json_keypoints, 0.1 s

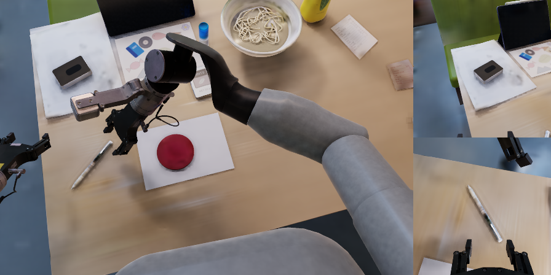R 424 146 70, -13 64 -76, 98 20 0, 53. L 457 323 105, 75 -24 -62, -28 -96 2, 71. Camera 111 7 815, 33 -9 -94, -25 -97 0
{"right": {"points": [439.6, 69.6, 161.1, 388.5, 139.0, 69.9, 460.3, 153.3, 69.9]}, "left": {"points": [367.6, 351.0, 179.9, 444.2, 279.4, 106.0, 470.0, 366.2, 104.1]}}

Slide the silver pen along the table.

{"right": {"points": [443.4, 85.2, 158.2, 390.0, 152.4, 66.7, 461.3, 168.8, 66.4]}}
